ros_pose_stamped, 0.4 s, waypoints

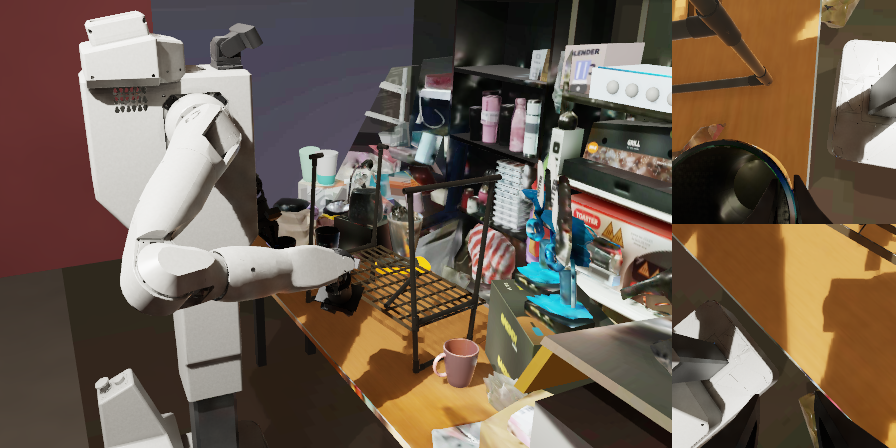R 279 -314 195, 29 50 -81, 76 -64 -13, 34. L 277 240 161, 19 -54 -82, -98 -17 -12, 10. Camera -277 -1634 946, 36 87 -34, 93 -38 0
right_pose: {position: {x: 0.2790, y: -0.3137, z: 0.1955}, orientation: {x: -0.871, y: -0.386, z: -0.245, w: 0.181}}
right_gripper: {position: 0.0340}
left_pose: {position: {x: 0.2766, y: 0.2402, z: 0.1615}, orientation: {x: 0.717, y: -0.629, z: 0.261, w: 0.146}}
left_gripper: {position: 0.0097}

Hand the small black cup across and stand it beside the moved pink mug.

right_pose: {position: {x: 0.2904, y: -0.1943, z: 0.2052}, orientation: {x: -0.811, y: -0.498, z: -0.230, w: 0.202}}
right_gripper: {position: 0.0352}
left_pose: {position: {x: 0.2206, y: 0.1275, z: 0.1651}, orientation: {x: 0.657, y: -0.689, z: 0.246, w: 0.185}}
left_gripper: {position: 0.0000}
